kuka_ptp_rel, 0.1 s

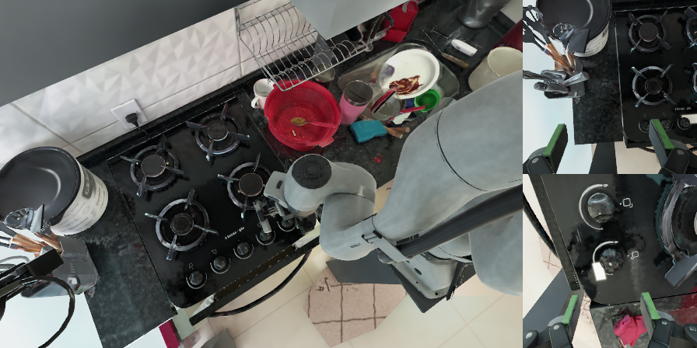R joints 51 1 -4 -163 1 163 -34, 245 -155 93, -2 -2 -100, 99 -15 -2, 66. L joints -5 -61 -9 -161 -4 126 -6, 346 336 430, 44 -1 -90, -2 -100 0, 85. Camera 139 24 904, 30 -18 -93, -52 -86 0

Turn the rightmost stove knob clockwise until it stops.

R: PTP_REL {A1 -0.06, A2 0.01, A3 0.00, A4 0.00, A5 0.39, A6 -0.07, A7 -0.52}
R: GRIP(66.1)
